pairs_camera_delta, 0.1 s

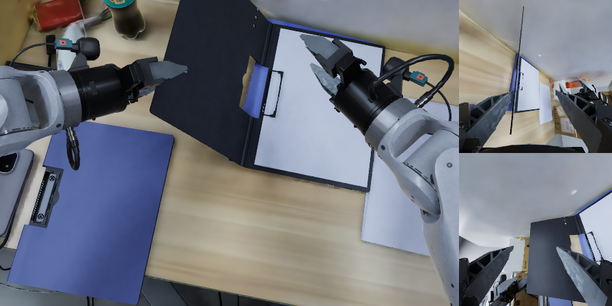R 120 -144 708, -57 -65 50, 34 37 86, 75. L -89 -108 725, 77 -25 59, 57 -16 -81, 75. Camera 874, 0 -33 -94

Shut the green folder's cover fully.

R: rotation rx=-0.1 ry=+0.1 rz=+0.0 grip=+1 | L: position x=+46 y=+0 z=-32 rotation rx=+0.2 ry=+3.8 rz=-1.4
